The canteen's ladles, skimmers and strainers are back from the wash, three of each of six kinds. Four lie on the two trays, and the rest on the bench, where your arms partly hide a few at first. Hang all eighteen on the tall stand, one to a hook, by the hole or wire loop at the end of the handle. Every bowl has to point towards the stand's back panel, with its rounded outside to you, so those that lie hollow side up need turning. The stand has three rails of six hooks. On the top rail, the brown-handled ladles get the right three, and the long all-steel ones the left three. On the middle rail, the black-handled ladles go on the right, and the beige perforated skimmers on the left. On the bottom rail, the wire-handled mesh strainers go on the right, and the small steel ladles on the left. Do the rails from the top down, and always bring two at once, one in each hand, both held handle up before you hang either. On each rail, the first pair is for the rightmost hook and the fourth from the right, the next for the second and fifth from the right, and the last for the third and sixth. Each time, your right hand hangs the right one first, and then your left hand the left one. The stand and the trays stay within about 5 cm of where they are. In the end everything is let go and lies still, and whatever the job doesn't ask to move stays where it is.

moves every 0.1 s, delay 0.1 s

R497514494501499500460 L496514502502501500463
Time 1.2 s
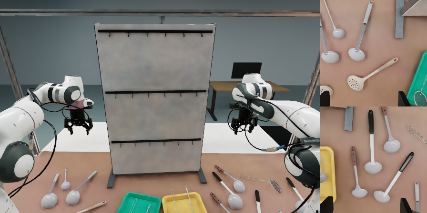C523 R622638483503600497599497515088e630594370 L381641482494600498600506505089e370594368

R494527489502498501460 L493527503505503499463
R491539483504498501461 L489540504507504499463
R492532481504498501475 L489534499506504499479
R490532475505497502491 L487533494506505498494
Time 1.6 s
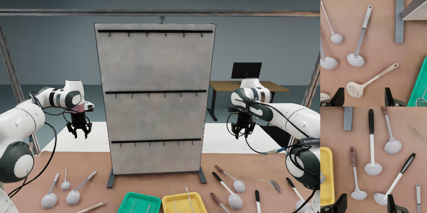C523 R621648482503600498599497516049e630593367 L379651486494600502600506504051e370593367

R490532472505497503500 L487532493508505498500
R488537471506497503500 L487535494509506498500
R490530475505498503500 L490528492507505498500
R489532475505497503500 L491530491507505497500
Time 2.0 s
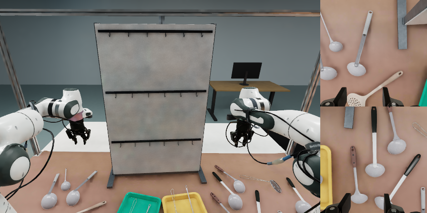C523 R618658477503600501598497518048e630592358 L376662487495600508600505500051e369593363

R488533475506497503500 L491531493508505497500
R487537475506497504500 L490536496509506497500
R489529478505497503500 L492528494507505497500
R490530476505497503500 L492530493507505497500
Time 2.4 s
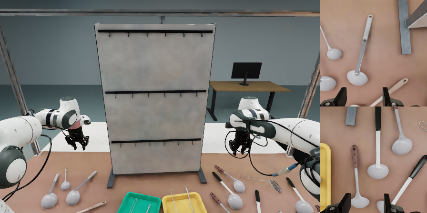C523 R616669472502600504598498520048e629592351 L372673488496599514600504497051e369593360

R489531477506497503500 L492530495508505496500
R487536476506497504500 L491534496509506496500
R489528478506497503500 L493526495508505497500
R489529477506497503500 L492528494508505497500
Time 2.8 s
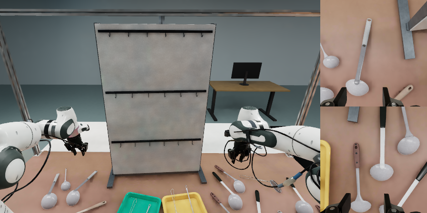C523 R614680468501600507597498522048e630592346 L369684489499598520600503493051e368593359

R489530477506497503500 L492528496508505497500
R487535476506497504500 L491533497509505497500
R489527479505497503500 L493526496507504497500
R490529480505497503500 L493529498507504497500
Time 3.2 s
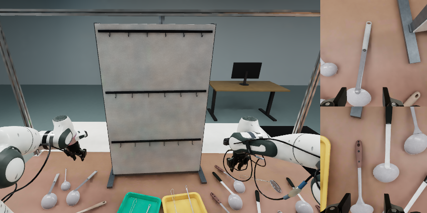C523 R611691463499600510597498524048e630593342 L367694490501596527599502489051e367593359

R489530481506497503500 L493531502507505498500
R488535480506497504500 L492537505507505498500
R490527482505498503500 L494532505506504498500
R490528482505498503500 L495535507505504498500
